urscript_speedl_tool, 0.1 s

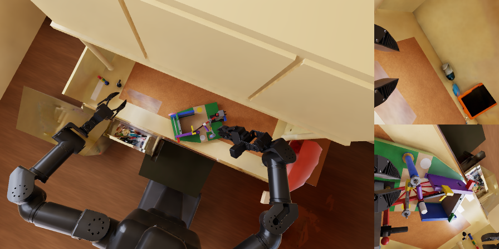R 182 981 79, -63 73 27, -30 -55 78, 17. L -355 983 263, 55 39 74, 63 40 -67, 45. Camera 1126, 0 99 12, 100 0 0

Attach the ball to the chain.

speedl(in_tool([0.000, 0.000, 0.000, 0.00, 0.00, 0.00]), a=5) # right
rq_move(207) # right
speedl(in_tool([-0.051, -0.036, 0.004, 0.08, -0.08, -0.17]), a=5) # left
rq_move(132) # left
